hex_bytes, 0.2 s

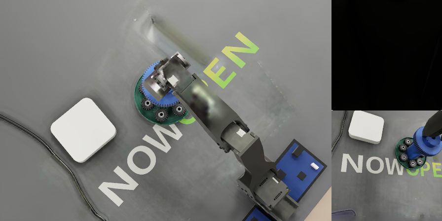R -2 626 160, -11 99 11, -71 0 -71, 31. Camera 714, 0 98 19, 100 0 0

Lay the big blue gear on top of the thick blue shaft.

8008087F3800800800BD1
